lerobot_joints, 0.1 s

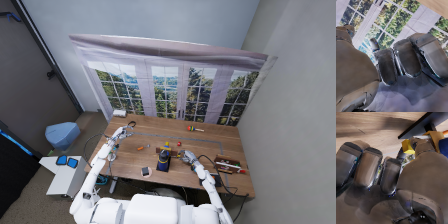R joints -60 -33 -15 -85 -19 22 8, 526 -138 58, 11 76 -63, -99 14 -1, 9, tips -40 -159 223, -38 -176 223, -17 -148 123, 4 -150 118, 19 -160 112. L joints 60 48 -2 -93 -18 -18 -12, 598 266 302, 29 -89 -34, 95 31 -1, 32, tips -69 139 224, -69 180 224, -34 144 124, -13 145 122, 3 152 113. Camera -98 -29 1280, 69 1 -72, 5 -100 4
{"right_j1.pos": -59.6, "right_j2.pos": -33.0, "right_j3.pos": -14.8, "right_j4.pos": -85.3, "right_j5.pos": -19.3, "right_j6.pos": 21.9, "right_j7.pos": 8.1, "right_grip.pos": 10, "right_thumb_x.pos": -39.8, "right_thumb_y.pos": -158.7, "right_thumb_z.pos": 222.8, "right_index_x.pos": -38.1, "right_index_y.pos": -176.0, "right_index_z.pos": 222.7, "right_middle_x.pos": -16.6, "right_middle_y.pos": -148.5, "right_middle_z.pos": 122.7, "right_ring_x.pos": 3.7, "right_ring_y.pos": -149.9, "right_ring_z.pos": 117.7, "right_little_x.pos": 19.0, "right_little_y.pos": -160.1, "right_little_z.pos": 111.9, "left_j1.pos": 59.6, "left_j2.pos": 47.9, "left_j3.pos": -2.3, "left_j4.pos": -92.7, "left_j5.pos": -18.3, "left_j6.pos": -18.3, "left_j7.pos": -12.0, "left_grip.pos": 34, "left_thumb_x.pos": -69.4, "left_thumb_y.pos": 139.0, "left_thumb_z.pos": 223.9, "left_index_x.pos": -68.9, "left_index_y.pos": 180.5, "left_index_z.pos": 224.2, "left_middle_x.pos": -34.3, "left_middle_y.pos": 143.8, "left_middle_z.pos": 124.3, "left_ring_x.pos": -12.8, "left_ring_y.pos": 145.4, "left_ring_z.pos": 122.2, "left_little_x.pos": 3.4, "left_little_y.pos": 152.3, "left_little_z.pos": 113.3}

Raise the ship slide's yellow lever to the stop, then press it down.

{"right_j1.pos": -59.5, "right_j2.pos": -32.7, "right_j3.pos": -15.4, "right_j4.pos": -84.7, "right_j5.pos": -20.0, "right_j6.pos": 21.5, "right_j7.pos": 7.8, "right_grip.pos": 0, "right_thumb_x.pos": -39.8, "right_thumb_y.pos": -158.6, "right_thumb_z.pos": 222.8, "right_index_x.pos": -37.9, "right_index_y.pos": -175.4, "right_index_z.pos": 222.4, "right_middle_x.pos": -16.6, "right_middle_y.pos": -148.5, "right_middle_z.pos": 122.7, "right_ring_x.pos": 3.7, "right_ring_y.pos": -149.9, "right_ring_z.pos": 117.7, "right_little_x.pos": 18.9, "right_little_y.pos": -160.2, "right_little_z.pos": 111.9, "left_j1.pos": 59.6, "left_j2.pos": 47.9, "left_j3.pos": -2.3, "left_j4.pos": -92.7, "left_j5.pos": -18.3, "left_j6.pos": -18.3, "left_j7.pos": -12.0, "left_grip.pos": 36, "left_thumb_x.pos": -69.4, "left_thumb_y.pos": 139.1, "left_thumb_z.pos": 223.9, "left_index_x.pos": -68.6, "left_index_y.pos": 179.7, "left_index_z.pos": 224.0, "left_middle_x.pos": -34.3, "left_middle_y.pos": 143.8, "left_middle_z.pos": 124.3, "left_ring_x.pos": -12.8, "left_ring_y.pos": 145.4, "left_ring_z.pos": 122.2, "left_little_x.pos": 3.4, "left_little_y.pos": 152.3, "left_little_z.pos": 113.3}
